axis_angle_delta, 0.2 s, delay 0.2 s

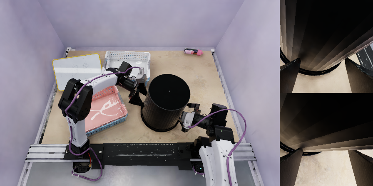R 181 -217 116, 54 73 -43, 78 -24 58, 90. L 257 -22 119, -40 -87 -29, -89 29 35, 89. Camera -110 11 857, 48 -1 -87, 0 -100 0

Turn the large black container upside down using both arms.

right position: 0.1 0.2 -1.3; rotation: -0.01 -0.70 0.71 1.3; gripper: 8.7
left position: 0.0 -0.4 -1.7; rotation: -0.18 -0.32 -0.93 1.4; gripper: 8.8
